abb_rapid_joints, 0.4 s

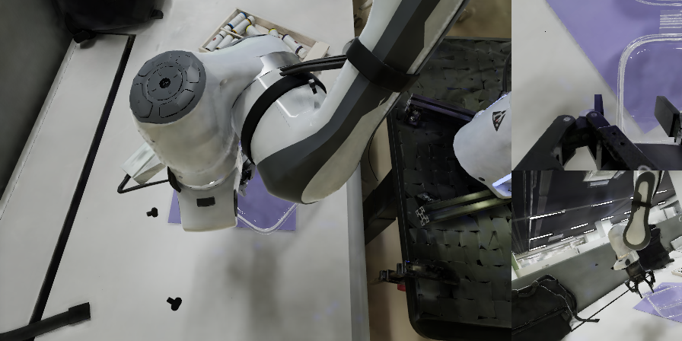R joints -7 24 22 -130 -21 146 -112, 490 140 106, -7 -7 -99, -59 -80 10, 55. Camera 422 350 668, 4 -44 -90, -100 -7 -1
MoveAbsJ [-6.7,24.0,22.4,-129.9,-21.1,145.8,-112.2], vmax, fine, tool0;
g_MoveTo 55.4;

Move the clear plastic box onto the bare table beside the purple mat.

MoveAbsJ [-5.9,26.2,21.1,-129.0,-24.2,146.9,-112.2], vmax, fine, tool0;
g_MoveTo 55.6;
